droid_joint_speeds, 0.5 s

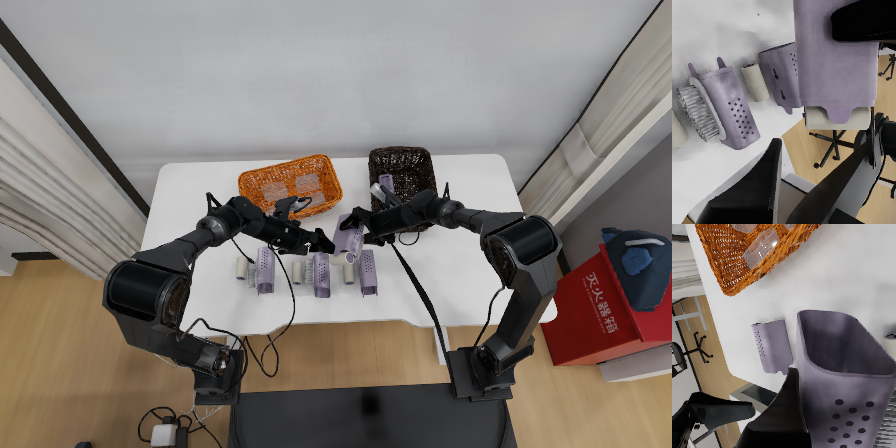R joints 23 105 -57 70 37 -18, 310 -13 174, 12 69 -71, -19 -69 -70, 66. L joints -18 87 -47 -55 52 33, 239 79 226, 1 -70 -71, -27 -69 68, 90. Camera -148 47 1014, 50 -2 -87, -1 -100 1

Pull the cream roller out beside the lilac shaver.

[0.00, 0.00, 0.00, 0.00, 0.00, 0.00, 0.75, 0.00, 0.00, 0.00, -0.01, 0.00, 0.00, 0.09]
